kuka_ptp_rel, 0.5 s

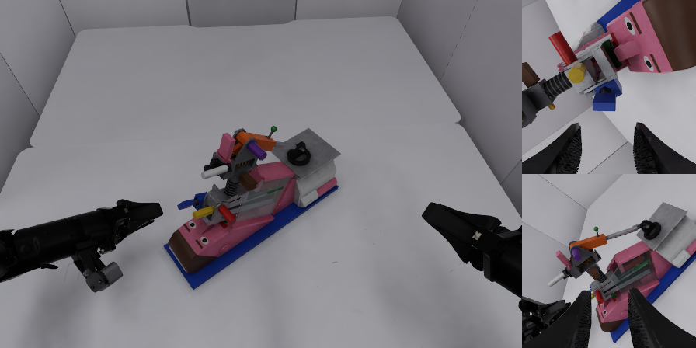R joints 8 34 -28 49 24 -3, 224 -198 321, 83 48 -28, 13 -66 -74, 26. L joints 13 98 -42 88 -62 79, 361 198 166, 51 -77 -39, 23 56 -80, 35. Camera 7 37 688, 63 -5 -77, -8 -100 0

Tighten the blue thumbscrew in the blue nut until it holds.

R: GRIP(25.3)
L: PTP_REL {A1 -0.01, A2 -0.14, A3 -0.07, A4 0.11, A5 0.01, A6 -0.22}
L: GRIP(35.9)
